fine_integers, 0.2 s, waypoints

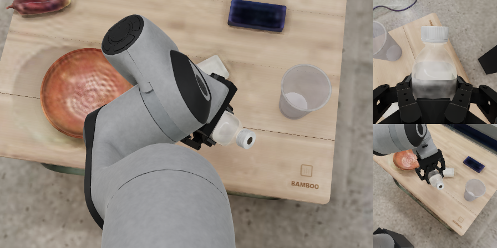R 404 -9 180, -8 -46 -88, -91 40 -12, 57. Camera 158 17 1047, 27 4 -96, 14 -99 0
40361,-928,18035,14832,-23410,5071,5668

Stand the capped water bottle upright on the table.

42447,2419,19772,14614,-21304,6742,1763
